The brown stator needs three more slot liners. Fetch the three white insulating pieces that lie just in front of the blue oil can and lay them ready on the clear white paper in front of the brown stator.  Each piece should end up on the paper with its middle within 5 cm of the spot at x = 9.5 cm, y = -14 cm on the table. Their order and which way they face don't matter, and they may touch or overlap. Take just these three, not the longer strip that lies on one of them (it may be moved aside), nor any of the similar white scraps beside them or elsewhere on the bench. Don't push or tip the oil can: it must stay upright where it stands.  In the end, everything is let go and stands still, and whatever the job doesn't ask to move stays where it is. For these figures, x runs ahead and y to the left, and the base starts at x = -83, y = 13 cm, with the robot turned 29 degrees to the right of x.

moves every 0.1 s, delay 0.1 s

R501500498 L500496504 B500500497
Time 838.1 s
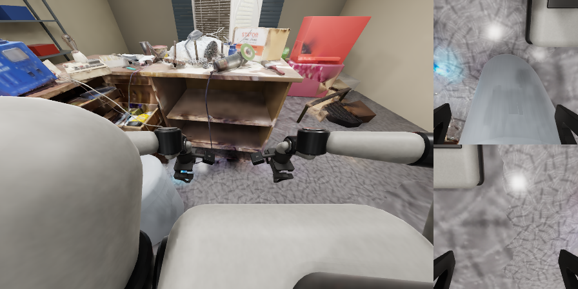C545 R561615320500600499499501600089e616526268 L473614320502600498498498400089e416527269

R503501494 L502490509
R504501493 L501487513
R504501492 L502485513
R504502491e497487496 L504486511e506486504
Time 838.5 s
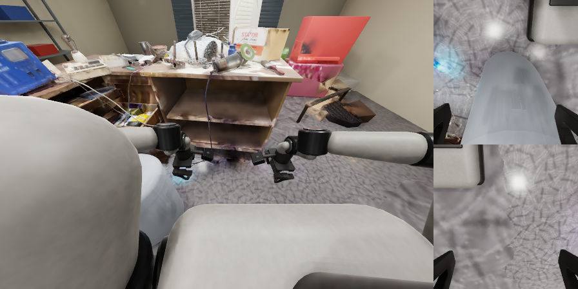C545 R562614319500600499499501600089e616525267 L471611323501600498499498400089e416525270

R503502491e496485497 L504486512e507485505
R505498496 L504484516
R502497499 L505485515
R502500494 L505487511
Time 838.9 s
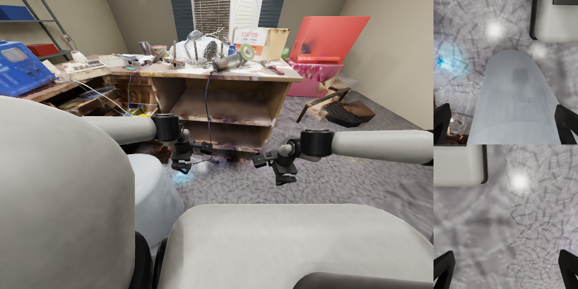C545 R562614317501600499499501600089e615522266 L470607328501600498499498400089e418521271

R503501492 L505487511
R503501492e497488496 L505485512e506490504
R504501492e496486496 L505485512e506489504
R505499496 L504485513
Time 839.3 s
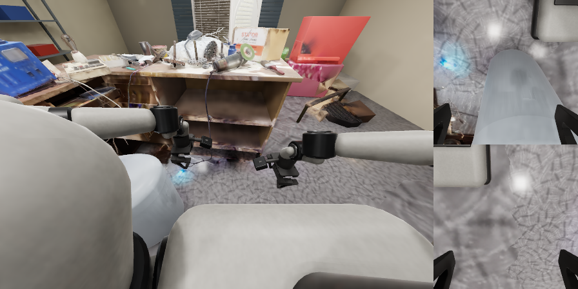C545 R563615313500600496499504600089e615520265 L470603331501600498499498400089e419519271

R502497498 L505486512
R502500493 L505486511
R503501492 L505486511
R503501493e497490495 L506486511
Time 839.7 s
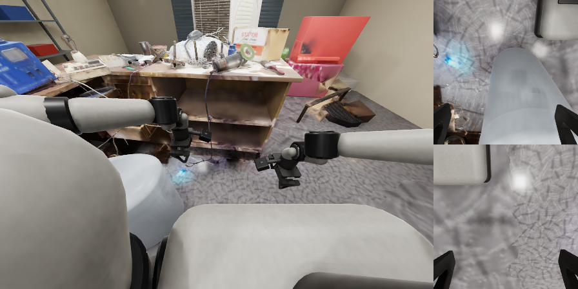C545 R564614313501600498499502600089e614517263 L469598335501600498499498400089e420517272

R504500493e496488495 L506486511
R505499496 L506485511
R502499497 L505485511
R503501493 L505485511
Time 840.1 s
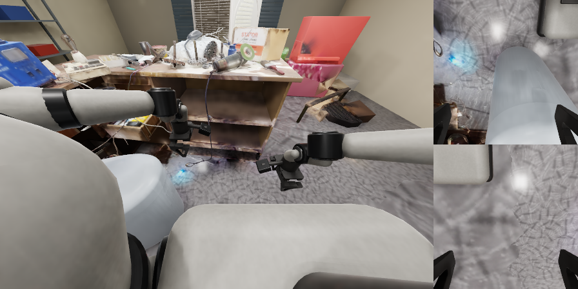C545 R564614311501600499498501600089e614514262 L469594339501600498499498400089e420516273

R504501491 L505485511
R504500492 L505485511
R503500493e496490495 L505486510
R503501494e495489496 L506486510
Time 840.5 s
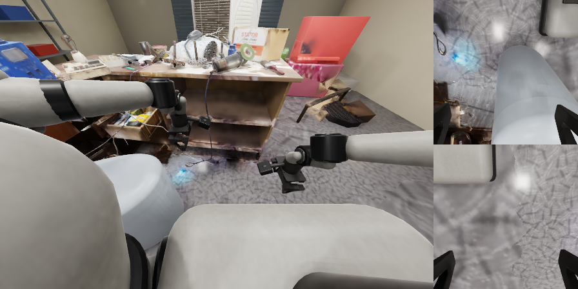C545 R565614308500600498499502600089e613513260 L469589343501600498499498400089e421514274

R504499497 L506486510
R502498497 L506485511
R502500493 L505485511
R504501492 L505484511
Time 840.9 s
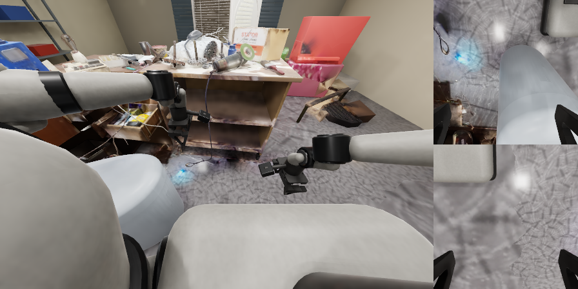C545 R566614307501600498499502600089e612511259 L468585346501600497500497400089e422513275

R503501493 L505484511501501500500
R503501493e496492494 L505484511
R503500494e496491495 L505485511
R503499496 L505485511e507491504
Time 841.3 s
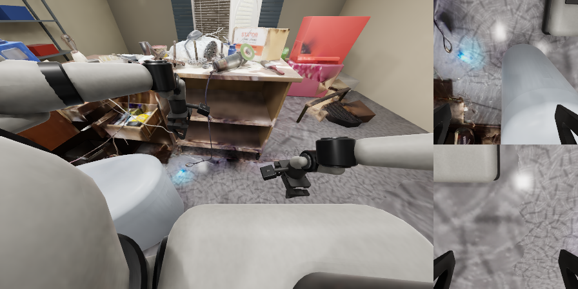C545 R567614303501600497499503600089e612509257 L468580350501600497500497400089e424512277

R503499497 L505485510e508490504
R503501493 L506483510
R504501492 L507484510
R504500493 L507484509
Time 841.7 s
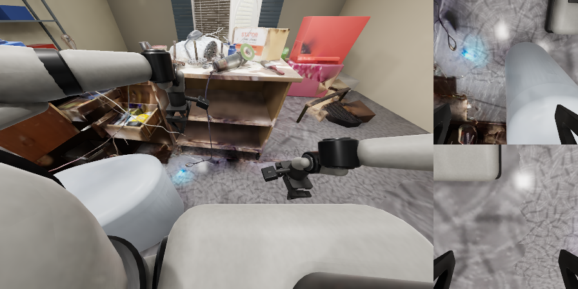C545 R567614302501600497499503600089e611508255 L468575354501600498500498400089e426510278

R503500494e496493493 L507484509
R503500493501501500500e496492494 L506484510
R503499496 L505485510e509490503
R502499497 L505485509e510489503
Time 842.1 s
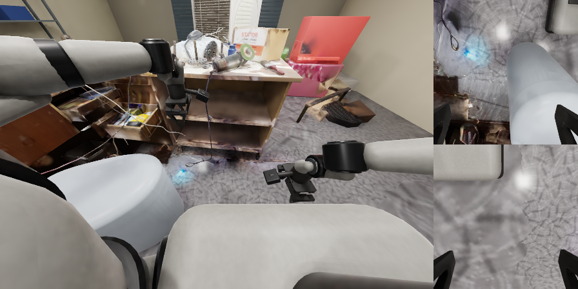C545 R568613301501600499499501600089e611506253 L467571357501600497500497400089e427508279

R502501492 L507482509
R503501492 L508482509
R503500493 L507484508
R503500494 L506484508
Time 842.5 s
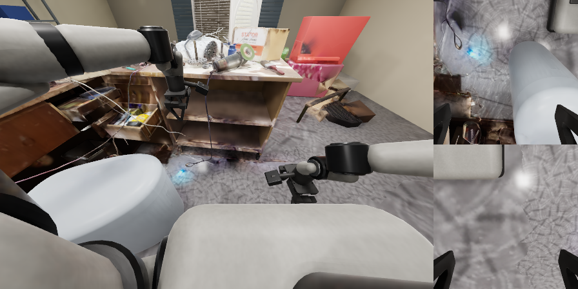C545 R569613299501600498500502600089e611505251 L468565360501600498500498400089e430505280

R503500493 L506484509e511489503
R503501492 L507483509e513487503
R502500493 L508483509
R502500493 L509482509
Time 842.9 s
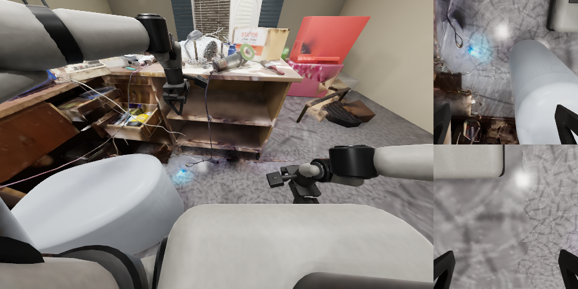C545 R570613297501600499500501600089e611505249 L467560363501600498501498400089e433503281

R502500493 L507484507
R503501492 L507483507
R503500492 L507483507e513488501
R503500492 L507483507e515486501
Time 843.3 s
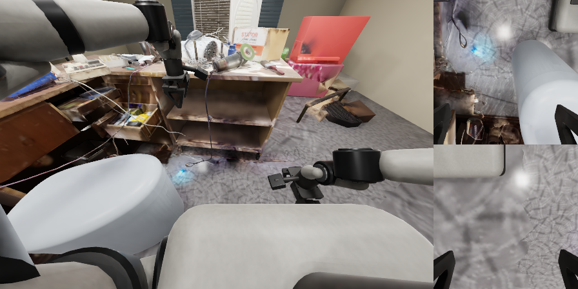C545 R571613295501600500500500600089e611505246 L467555366501600497501497400089e435501282

R502500492 L508481508
R502501492 L510481508
R502501492 L509485506501502500500
R503500491 L507484506
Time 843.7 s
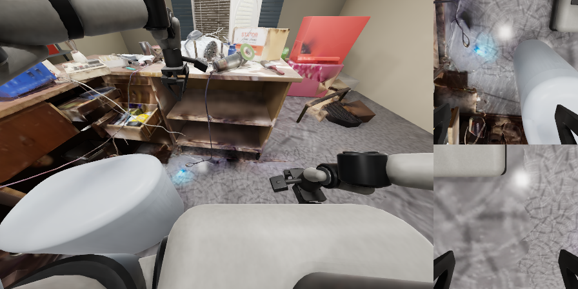C545 R571613294501600500500500600089e611504244 L468550368501600498501498400089e440498283

R502500491 L508483506e515489501
R502500492 L508482506e518487501
R502500492 L510481506
R502501491 L511481506
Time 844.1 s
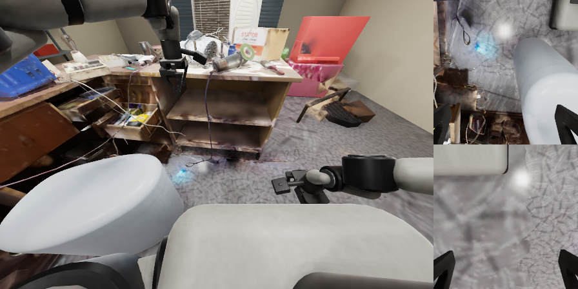C545 R572612292501600500500500600089e611504240 L467544371501600499501499400089e443495284

R502501491 L509484505
R502500491 L508484505
R502500492 L508484505e517490501
R502500493 L509483505e520489501
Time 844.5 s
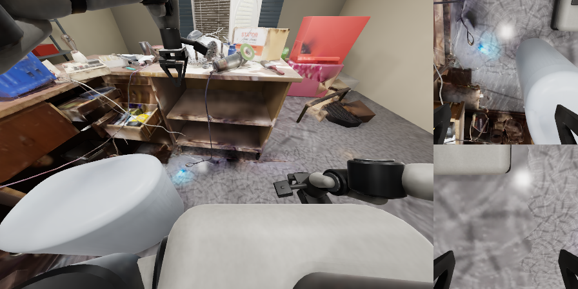C545 R573612290501600500500500600089e610504237 L468539372501600498501498400089e447493285

R501501492 L510481505
R501500491e501505485 L512481504
R502500491e501505483 L510483503
R502502489 L509484504
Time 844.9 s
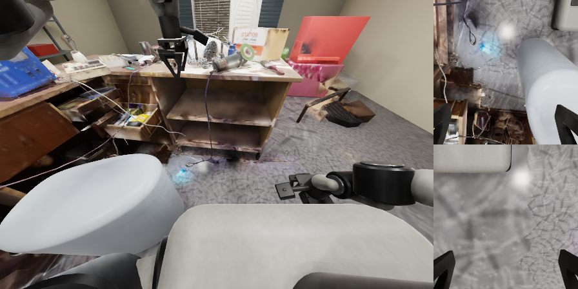C545 R573612288501600501499499600089e610505233 L468533374501600499501499400089e453490285

R502502490 L510483504
R501501491 L512483503
R501501490 L513482503
R502500492 L513481503
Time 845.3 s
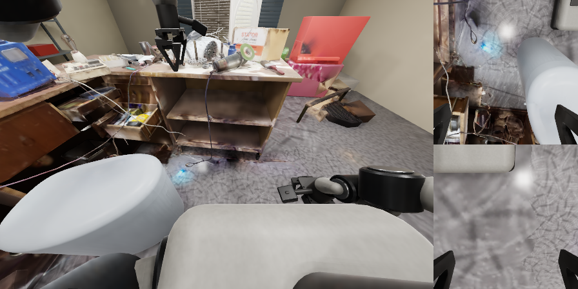C545 R575612286501600500500500600089e610505230 L468527376501600499501499400089e462487285

R501500493 L514481503
R501501492 L516481502500502501500
R501499491 L513482502
R502498489e504485509 L510482502
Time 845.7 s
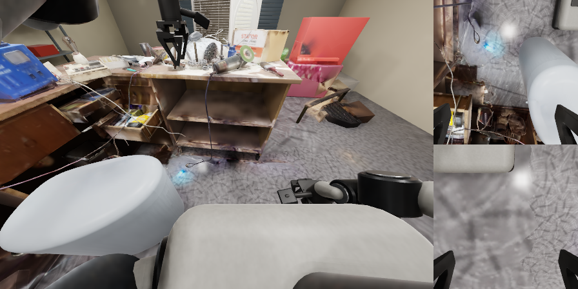C546 R575614282501600501496499600089e612504230 L469523372500600500502500400089e470485282

R502498488e504487508 L507481502
R504498491e504487509 L508482502
R505497493e504488508 L510483502
R504497494500501500500e504488509 L511484501
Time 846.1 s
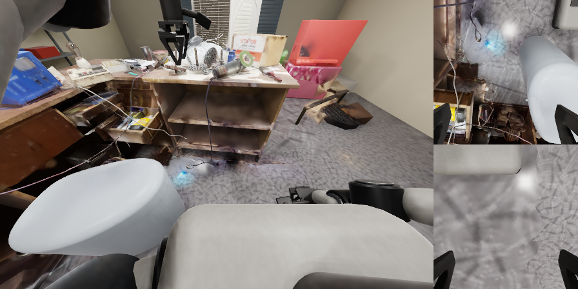C546 R575619276500600499499501600089e613504233 L472521373500600500501500400089e473484282

R503497493 L510485501
R504498492 L510484501
R503497493 L510484501
R503497492 L510483501
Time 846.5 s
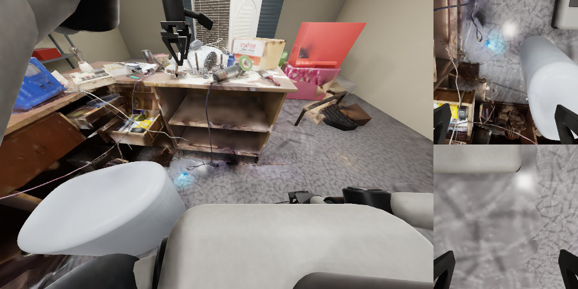C546 R574628280499600500499500600089e613510243 L470524378500600500502500400089e472487287

R503497492 L510483501
R503497492 L509484501
R502496492e504494507 L509485501
R503497492e504494506 L510485501
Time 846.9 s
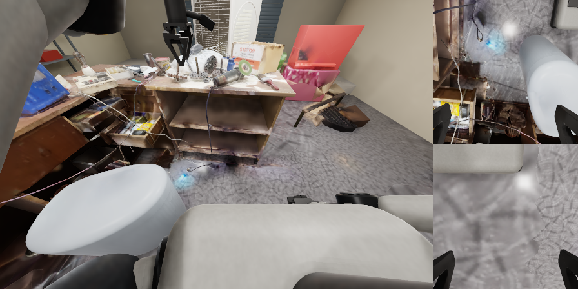C546 R571637276499600499499501600089e610516246 L469528378500600500501500400089e469490287

R505498491 L511484500
R503497489 L511483500
R503497490 L511483500
R503497492 L511483500
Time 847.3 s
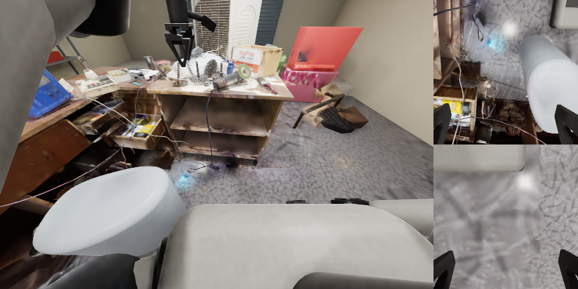C546 R575640275499600500498500600089e615518251 L472525377500600500501500400089e473488286

R504497493 L510483500
R503497492 L510482501
R502497492 L510483501
R503496491 L511484500
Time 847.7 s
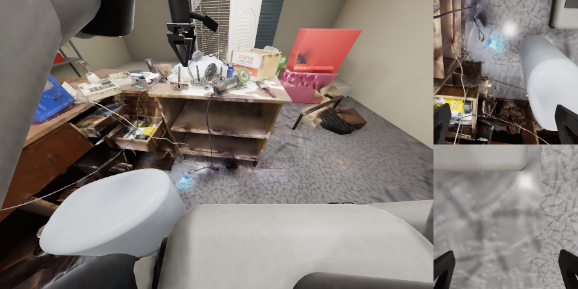C546 R570644273499600500499500600089e610522255 L469524379500600500500500400089e468487288

R503498492 L511485499
R503497491 L511483499
R501496492 L511482499
R503497492 L511482499
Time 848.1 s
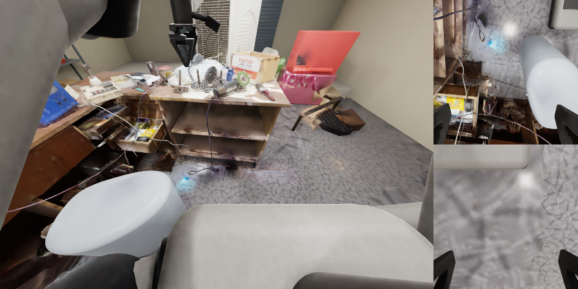C546 R576655274500600500499500600089e614531260 L473529381500600500501500400089e473492290

R501497492e502496500 L512483499
R501496491e502496499 L511483500
R503497489 L511484499500501500500
R504497490 L510489499
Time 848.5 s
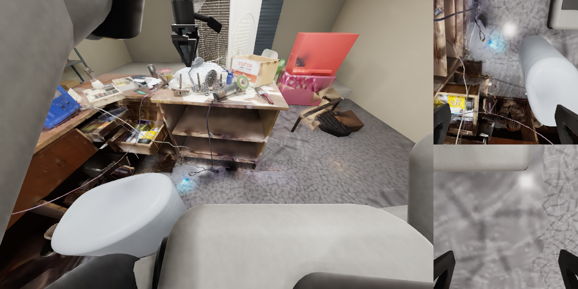C546 R574658269499600499500501600089e613534258 L475527379500600500500500400089e473490288

R503498495 L509490499
R503499494 L509489499
R503498494 L509488499
R501498495 L509488499
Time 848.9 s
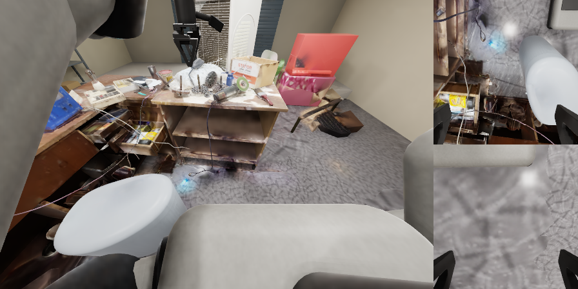C546 R574660268500600499499501600089e612536259 L473527379500600500501500400089e472490288

R501498495 L510489499
R501498495 L509490499
R501498496 L509490499
R500498496 L508491499
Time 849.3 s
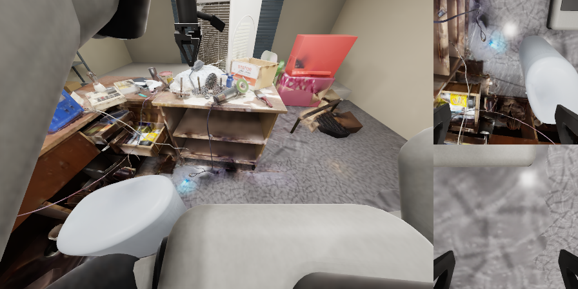C546 R583663273500600500498500600089e620539266 L482527383499600500502500400089e481490292

R501498495 L508492499
R500499495 L508493499
R501499494 L508493499
R501498495 L508493499
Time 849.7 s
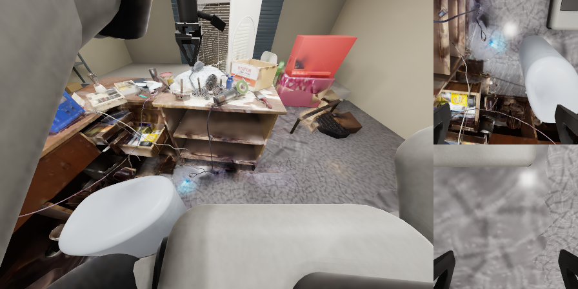C546 R581668266500600500498500600089e618543261 L480529378500600500502500400089e479492287

R500498496 L507493499
R501499495 L508493499
R501498495 L509493499
R500499496e499498501 L508496499e502494500
